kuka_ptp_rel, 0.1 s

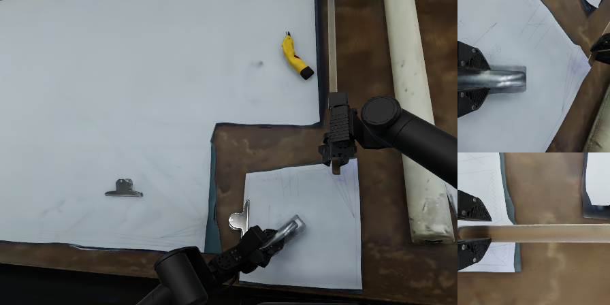R joints -86 -22 99 -62 -159 45 -66, 522 -86 81, 5 0 -100, 0 -100 0, 24. L joints 16 49 -19 -150 38 62 4, 290 82 59, 46 -52 -72, -75 -66 0, 22. Camera 151 3 990, 39 24 -89, 10 -97 -22

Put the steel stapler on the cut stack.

R: GRIP(0.0)
L: PTP_REL {A1 0.04, A2 0.11, A3 -0.92, A4 1.05, A5 -0.70, A6 -1.06, A7 -0.18}
L: GRIP(0.0)
